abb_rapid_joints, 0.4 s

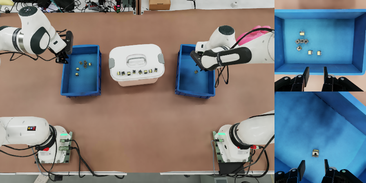R joints 7 6 10 -146 -1 152 -100, 436 -387 79, 0 -1 -100, 87 50 0, 44. L joints 0 -16 -12 -146 -4 130 77, 418 439 212, -1 0 -100, -100 -6 1, 34. Camera -87 23 1040, 35 0 -94, 0 -100 -1
T_ROB_R: MoveAbsJ [7.2,5.5,10.2,-145.7,-1.4,151.8,-100.3], vmax, fine, tool0;
T_ROB_R: g_MoveTo 43.6;
T_ROB_L: MoveAbsJ [-0.4,-16.2,-12.5,-146.1,-3.7,130.4,77.2], vmax, fine, tool0;
T_ROB_L: g_MoveTo 33.6;

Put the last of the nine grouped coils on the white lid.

T_ROB_R: MoveAbsJ [8.2,14.0,9.1,-145.1,-4.6,159.3,-97.7], vmax, fine, tool0;
T_ROB_R: g_MoveTo 43.2;
T_ROB_L: g_MoveTo 33.5;
